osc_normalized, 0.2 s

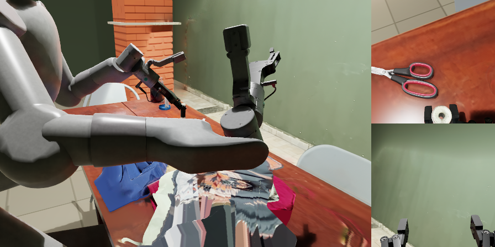R 565 -263 342, 47 79 39, 75 -59 29, 69. L 485 108 116, 71 -10 -69, -13 -99 0, 19. Camera 225 -879 438, 25 90 -36, 96 -27 1

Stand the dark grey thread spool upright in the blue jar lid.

[0.000, 0.000, 0.000, 0.000, 0.000, 0.000, -1.00, -0.052, 0.321, 0.007, -0.009, 0.001, 0.052, 0.86]
